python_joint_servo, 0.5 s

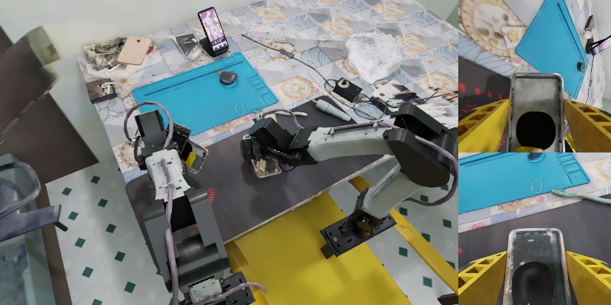R joints 34 89 43 -8 25 38, 338 -83 61, 68 -5 -73, -17 -98 -9, 78. L joints -4 93 60 -20 15 -49, 410 160 110, 57 -29 -77, 46 -67 59, 75. Camera -71 226 826, 47 -24 -85, -43 -90 1
right.servo_j([0.594, 1.561, 0.752, -0.138, 0.441, 0.655])
right.gripper.move(0.078)
left.servo_j([-0.068, 1.623, 1.052, -0.356, 0.268, -0.859])
left.gripper.move(0.075)

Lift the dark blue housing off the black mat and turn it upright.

right.servo_j([0.504, 1.812, 1.073, -0.163, 0.345, 0.496])
right.gripper.move(0.066)
left.servo_j([0.093, 1.732, 1.107, -0.297, 0.653, -0.801])
left.gripper.move(0.062)
